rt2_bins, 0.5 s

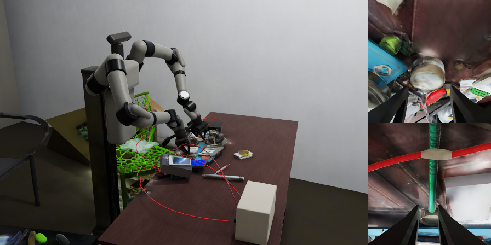R 337 49 26, 33 8 -94, -25 97 -1, 21. L 340 248 40, 13 28 -95, -90 44 1, 47. Camera 930 -1583 823, -33 88 -34, 94 35 0

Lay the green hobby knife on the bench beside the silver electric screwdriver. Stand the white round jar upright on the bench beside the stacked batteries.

0 128 128 122 128 127 128 255 128 128 122 128 127 128 246
